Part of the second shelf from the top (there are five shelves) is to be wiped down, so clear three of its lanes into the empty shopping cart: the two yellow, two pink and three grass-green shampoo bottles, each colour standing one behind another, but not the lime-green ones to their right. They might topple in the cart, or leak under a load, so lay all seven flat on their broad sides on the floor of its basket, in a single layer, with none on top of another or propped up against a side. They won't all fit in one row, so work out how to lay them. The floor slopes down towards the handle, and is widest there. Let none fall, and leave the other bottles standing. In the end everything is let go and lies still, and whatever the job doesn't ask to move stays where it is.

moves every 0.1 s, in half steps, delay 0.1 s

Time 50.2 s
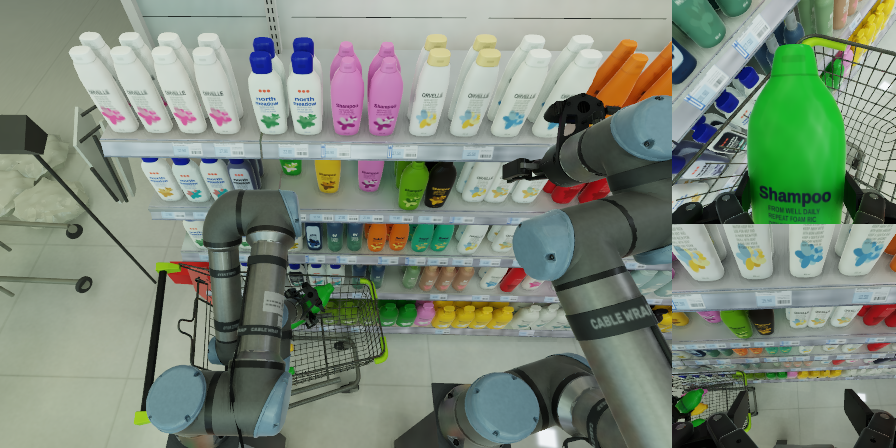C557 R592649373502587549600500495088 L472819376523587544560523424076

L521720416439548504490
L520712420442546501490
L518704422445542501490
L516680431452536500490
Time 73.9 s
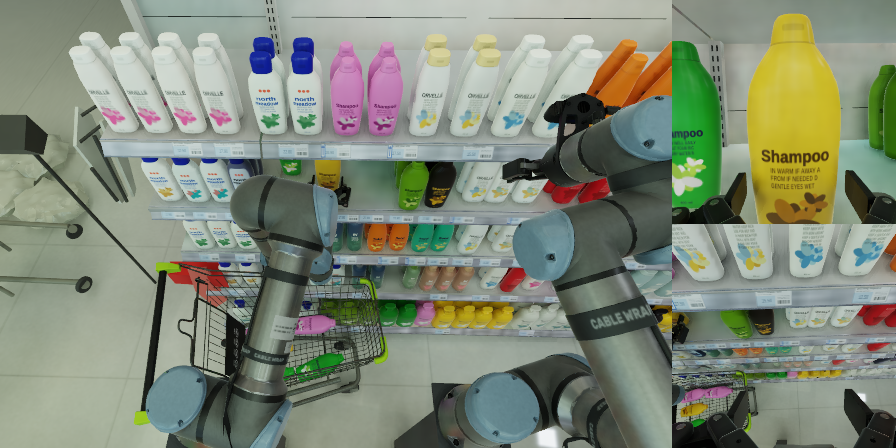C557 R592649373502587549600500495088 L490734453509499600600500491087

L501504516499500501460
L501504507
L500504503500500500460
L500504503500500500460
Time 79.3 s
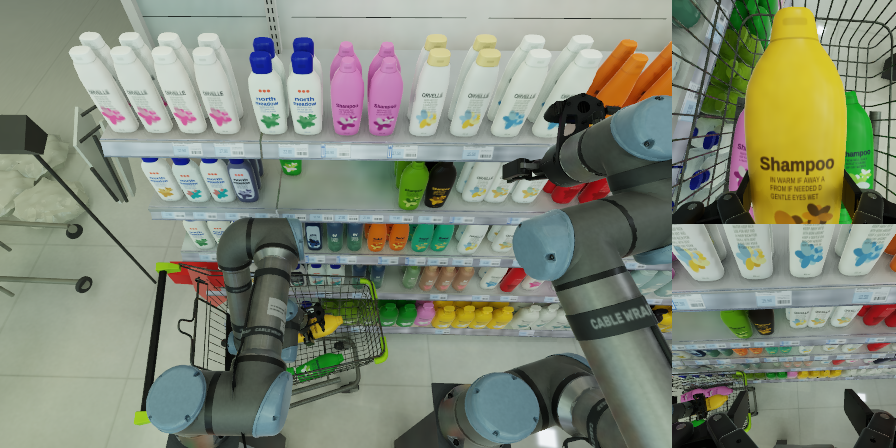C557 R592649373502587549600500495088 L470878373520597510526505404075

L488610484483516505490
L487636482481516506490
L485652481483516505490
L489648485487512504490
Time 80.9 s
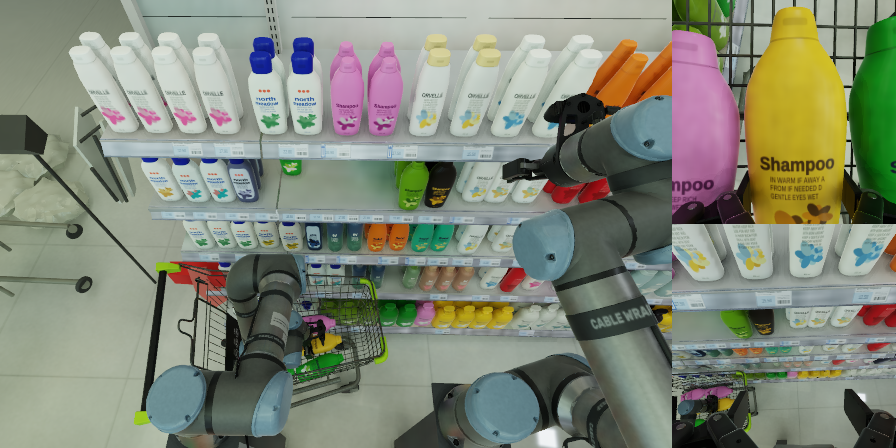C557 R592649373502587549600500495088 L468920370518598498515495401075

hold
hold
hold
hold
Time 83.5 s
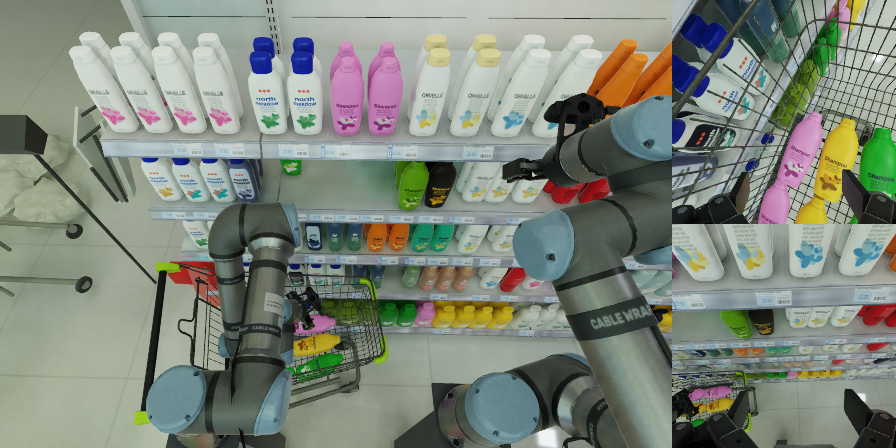C557 R592649373502587549600500495088 L468843384518590540551526418083

L494260559554448479500
L494260559554448476500
L494260559554450473500
L491260559554450470500
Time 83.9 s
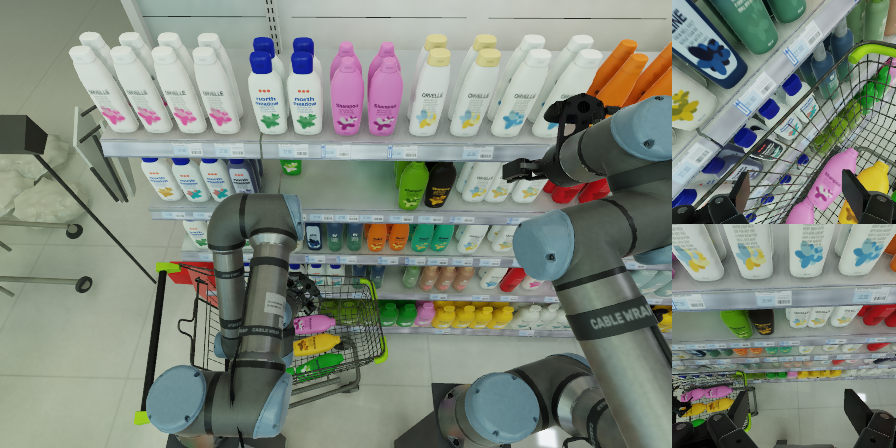C557 R592649373502587549600500495088 L467815391514577562570536439083

L491260559556450466500
L490262560554452462500
L488262562555452459500
L488264565555456456500
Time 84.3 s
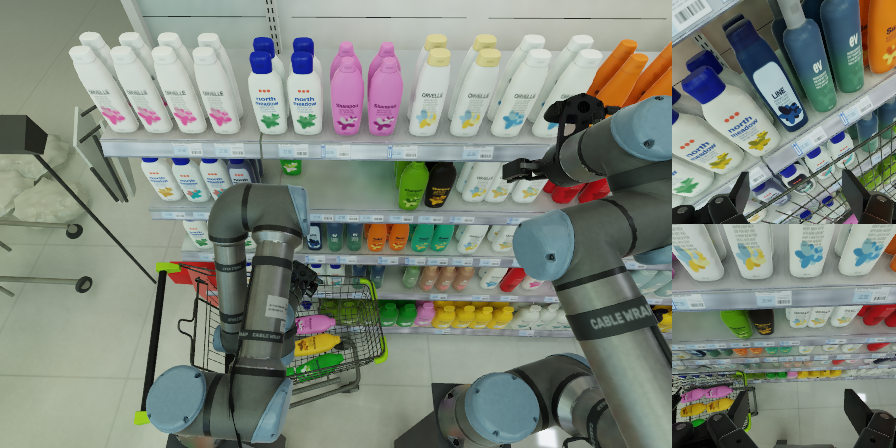C557 R592649373502587549600500495088 L466787399508560580585537464083

L488266567555456453500
L486268574555460450500
L486272583555462448500
L485286603552466447500
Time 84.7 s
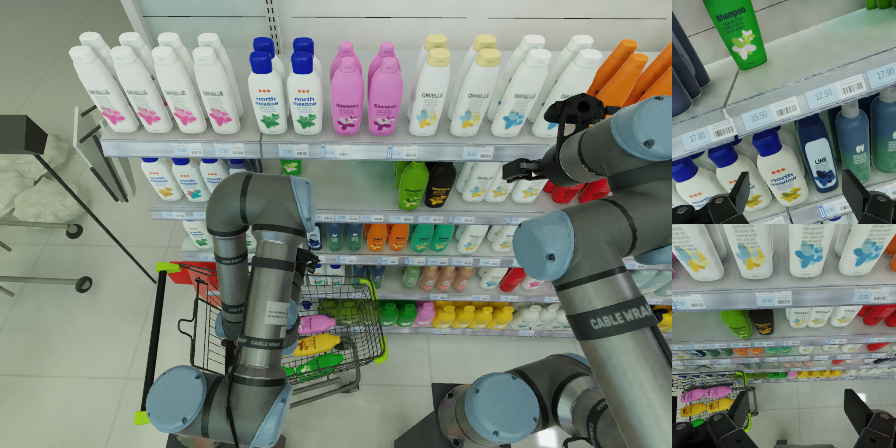C557 R592649373502587549600500495088 L464759407501539592596526488083

L484298622551470449500
L484346641537478461500
L485390656527486470500
L486432661516492482500
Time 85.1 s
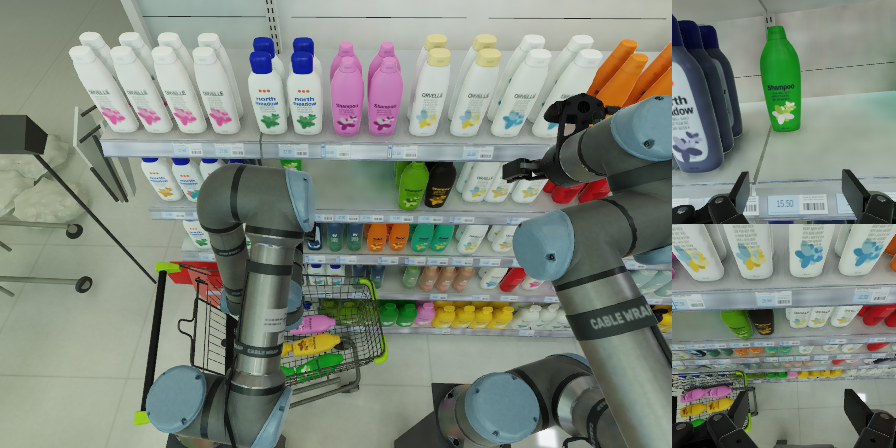C557 R592649373502587549600500495088 L463738419496522597600508503083

L485460662508496490500
L488478654504498496500
L488486645
L491490618
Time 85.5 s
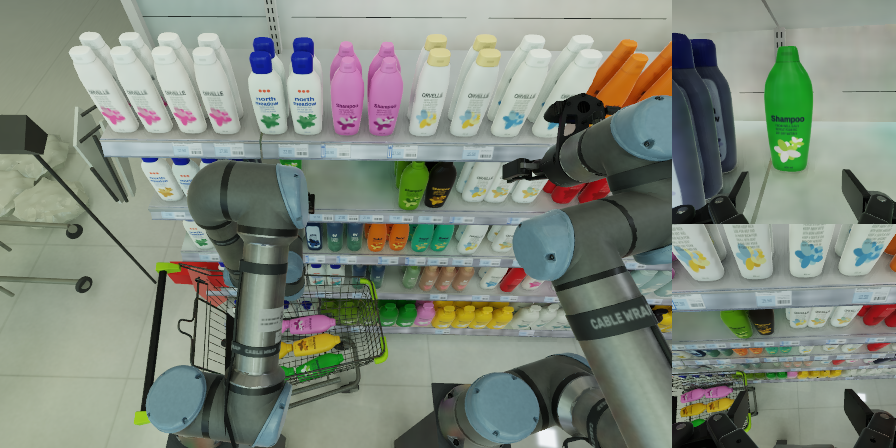C557 R592649373502587549600500495088 L461730440494516599600500506083

L492494596
L495498563
L495500539
L497500521
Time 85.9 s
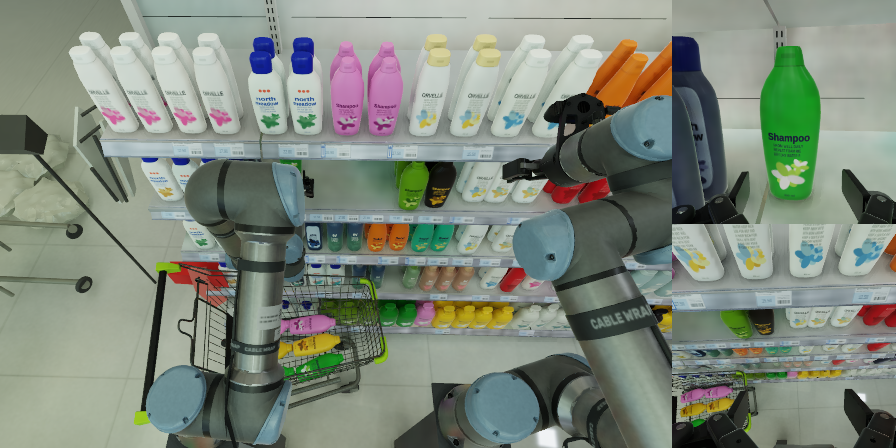C557 R592649373502587549600500495088 L460729452494515599600500507083

L498500510
L498500504
hold
hold
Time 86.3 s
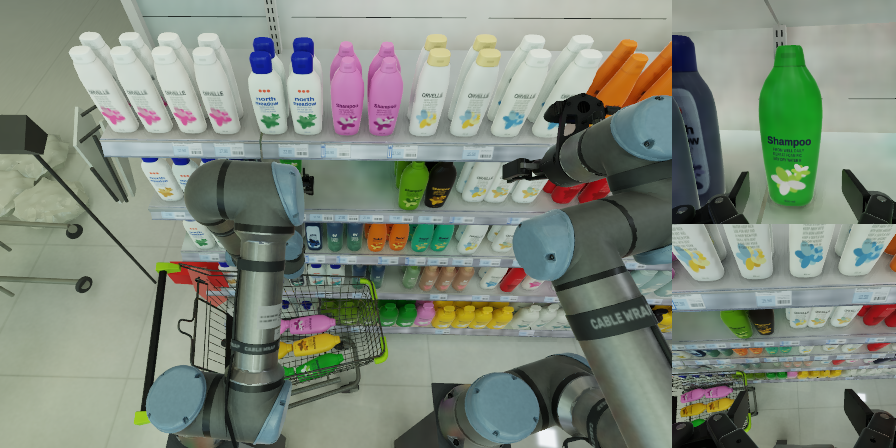C557 R592649373502587549600500495088 L460729454494515599600500507083

hold
L498500518
L497500535
L494500568
L491500594
L492500604
L492500604
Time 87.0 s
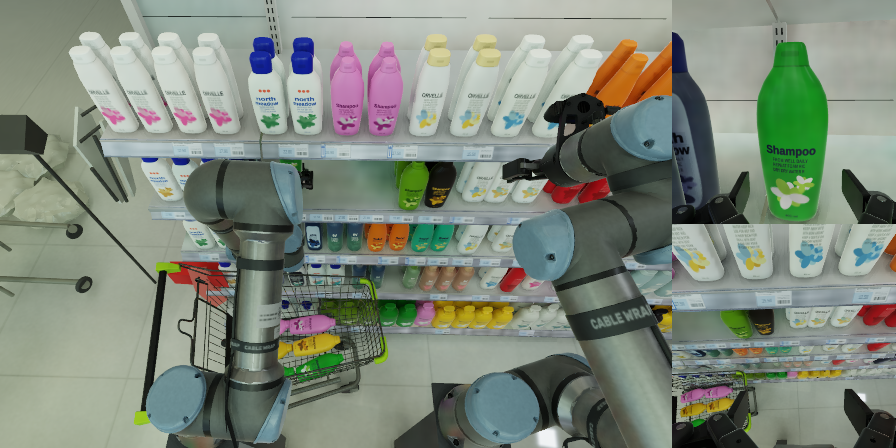C557 R592649373502587549600500495088 L459729461493515599600500507083

L494500586
L495500569
L498500545500500500460
L499498528500500500460
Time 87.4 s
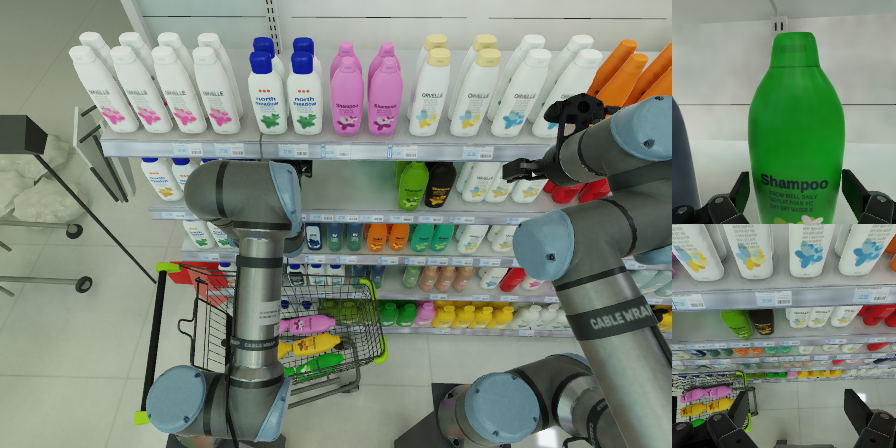C557 R592649373502587549600500495088 L458729472493515599600500507083

L501498516500500500460
L500500508
L500500503500500500460
L500500503500500500460
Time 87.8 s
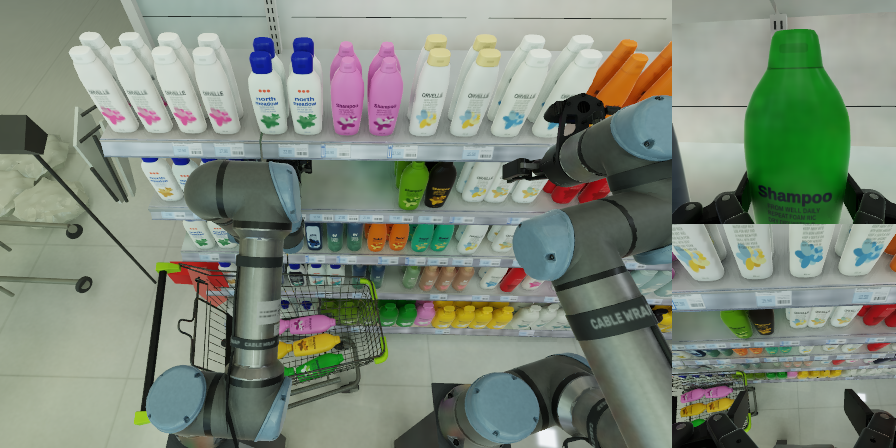C557 R592649373502587549600500495088 L458729475494515599600501506076

L500500500500500500460
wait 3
L500488492
L501476483
L504474448
L507472415
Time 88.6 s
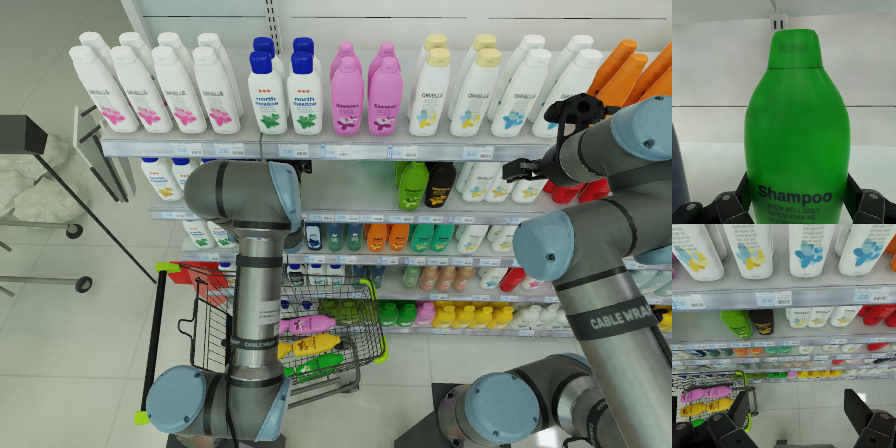C557 R592649373502587549600500495088 L458729474493516599600501506076

L510476386
L511482366
L512486355
L511488350
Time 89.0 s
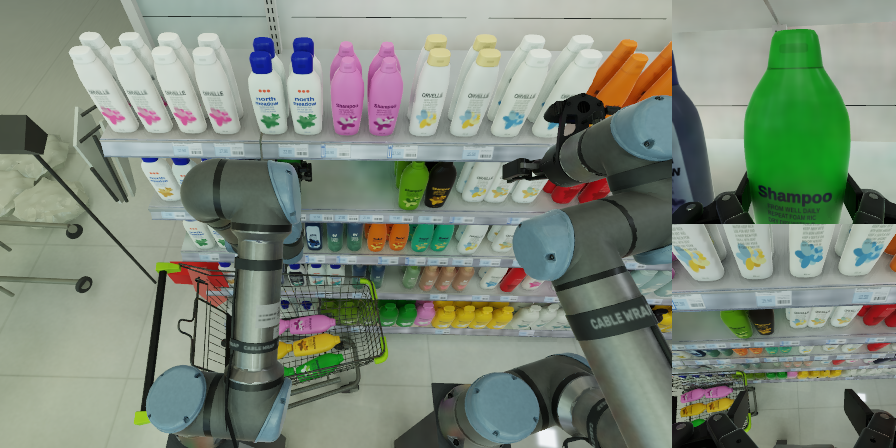C557 R592649373502587549600500495088 L459727462493516598600501507076

L511490348
L511490345
L511490342
L511488339
